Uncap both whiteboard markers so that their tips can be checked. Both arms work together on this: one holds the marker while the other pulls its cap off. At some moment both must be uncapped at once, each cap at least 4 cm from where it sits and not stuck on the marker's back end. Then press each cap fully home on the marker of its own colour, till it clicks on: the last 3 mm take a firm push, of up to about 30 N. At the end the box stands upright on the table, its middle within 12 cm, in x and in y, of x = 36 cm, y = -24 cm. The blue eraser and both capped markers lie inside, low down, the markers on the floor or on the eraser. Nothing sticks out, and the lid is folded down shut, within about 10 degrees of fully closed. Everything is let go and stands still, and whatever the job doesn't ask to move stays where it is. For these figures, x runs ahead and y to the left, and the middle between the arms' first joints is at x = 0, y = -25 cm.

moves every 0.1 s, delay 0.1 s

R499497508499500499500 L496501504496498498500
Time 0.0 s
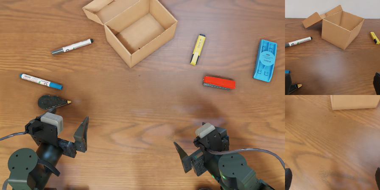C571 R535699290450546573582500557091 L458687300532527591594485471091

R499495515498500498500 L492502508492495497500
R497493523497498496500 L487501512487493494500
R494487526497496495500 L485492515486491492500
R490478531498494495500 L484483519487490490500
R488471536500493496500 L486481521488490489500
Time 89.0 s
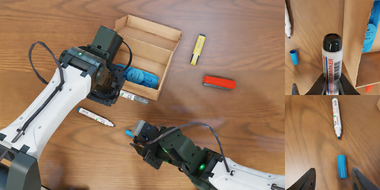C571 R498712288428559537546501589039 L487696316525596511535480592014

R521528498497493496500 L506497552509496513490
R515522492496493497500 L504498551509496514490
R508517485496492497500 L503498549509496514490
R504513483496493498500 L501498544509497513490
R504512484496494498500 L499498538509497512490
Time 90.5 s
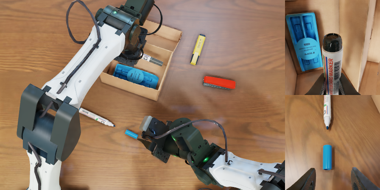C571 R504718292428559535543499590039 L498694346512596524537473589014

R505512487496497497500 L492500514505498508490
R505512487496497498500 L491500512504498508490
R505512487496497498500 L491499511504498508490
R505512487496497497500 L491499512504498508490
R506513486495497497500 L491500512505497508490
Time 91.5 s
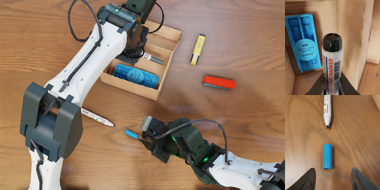C571 R504718292428559535543500590039 L498694347510596524537474589014

R506512486495497497500 L491501511504498507490
R506512486495497497500 L492500511504498507490
R505512486495497497500 L492501511504498507490
R505511487496497498500 L492500511504498507490
R505511487496497498500 L491501511504498507490
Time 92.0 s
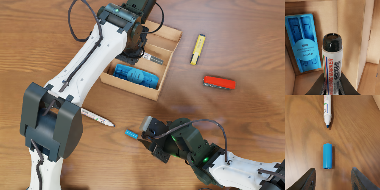C571 R504718292428560535543500590039 L498694347510596524537474589014

R505511487496497498500 L492500511504498507490
R505511487496497498500 L492500511504498507490
R505511487496497498500 L492501511504498507490
R505511487496497498500 L492501511504498507490
R505511487496497498500 L492501511504498507490
R503509489496497498500 L492501511504498507490
R502506492498497499500 L492500511504498507490
R501504495 L492500510504498507490
R501504496 L493499507503498506490
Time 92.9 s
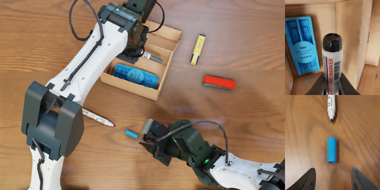C571 R505720290428561532542502591039 L498695348509596525537474589014

R501503497 L494498505503498505490
R501502498 L494499505503499504490
R501502498 L494499504503499504490
R501502498 L494499504502499504490
R501502498 L495508507503499505490
R501502498 L496517510504499507490
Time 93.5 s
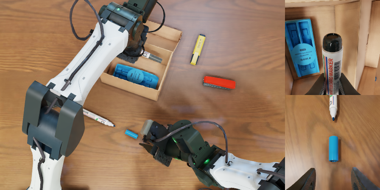C571 R505720289428562531541502591039 L498695349507596526537473589014

R501502498 L497530513504500510490
R501502498 L495543511502500512490
R501502498 L494548509501500513490
L492546507501500512490
L493540505501500510490
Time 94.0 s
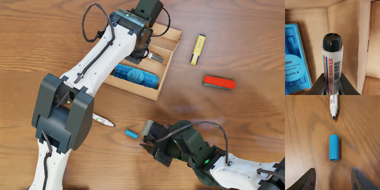C571 R505721289428562531541502591039 L500706354503595530539471587014

L494536503501500508490
L495533502501499507490
L495532500500499507490
L494527499500499507490
L493521499500499506490
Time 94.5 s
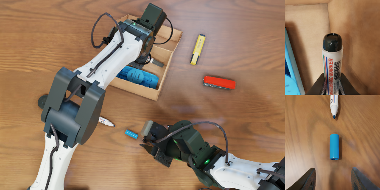C571 R505721289428562531541502591039 L502717356500595531541472587014

L491514500500499505490
L491510500500499505490
L491509499500499505514
L491509499500499505507
L491508500501499505500
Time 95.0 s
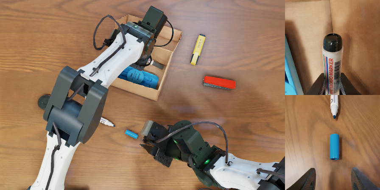C571 R505721289428562531540502591039 L502719356499595531541472587020

L491508500501499505500
L491508499500499505500
L490509499500498505500
L490508499500498505500
L490508499500499505506
L490508499500499505506
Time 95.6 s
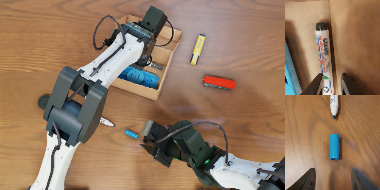C571 R505721289428562531540502591039 L502719356500595531541472587022

L490508499500499505500
L490508499500499505500
L490508499500499505500
L492507499500499505500
L494504500500499504500
